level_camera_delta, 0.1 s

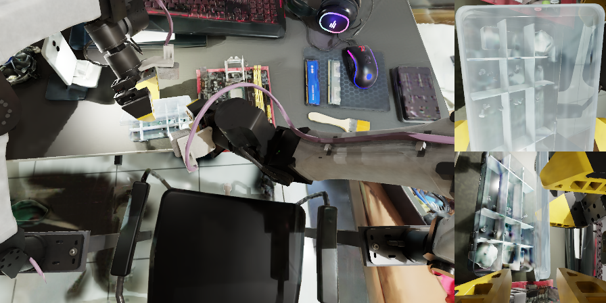R -73 484 218, -74 45 50, -13 -82 55, 34. L -168 502 256, 35 78 -52, 13 -59 -80, 92. Camera 559, 1 96 28, 100 -1 0

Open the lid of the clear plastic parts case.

R487497506498500502501 L499501502501500502495
